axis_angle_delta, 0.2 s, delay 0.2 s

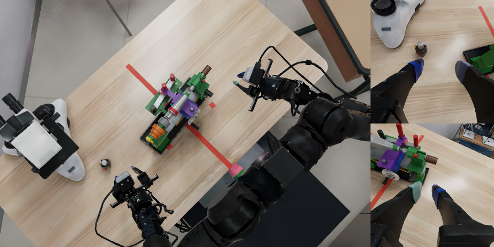R 259 -170 219, 79 26 -56, 40 -90 15, 17. L 302 280 129, 84 -17 -52, -18 -98 4, 50. Camera 67 239 1402, 17 -16 -97, -69 -72 0

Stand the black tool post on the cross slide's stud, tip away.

right position: -2.4 -3.1 -0.4; rotation: 0.49 -0.52 0.70 10.7; gripper: 1.8
left position: 4.0 1.4 -2.9; rotation: 0.10 0.43 0.90 12.2; gripper: 5.0
